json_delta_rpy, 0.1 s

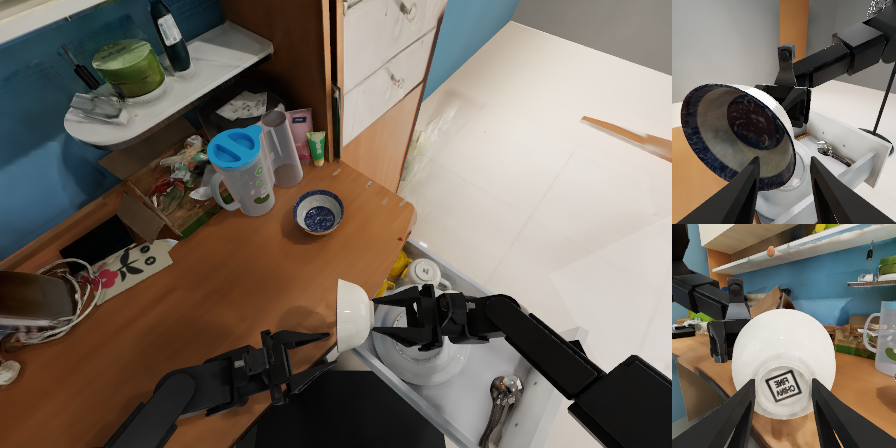R 339 -36 136, 0 98 19, 100 0 0, 43. L 284 51 137, 30 -95 0, -95 -30 1, 39. Base. Camera 218 26 646, 50 2 -86, 1 -100 -2

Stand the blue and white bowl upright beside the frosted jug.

{"right": {"position": {"x": 0.1, "y": 5.3, "z": 0.6}, "rotation": {"roll": 0.2, "pitch": 0.0, "yaw": 0.0}, "grip": 0.00}, "left": {"grip": 0.40}}
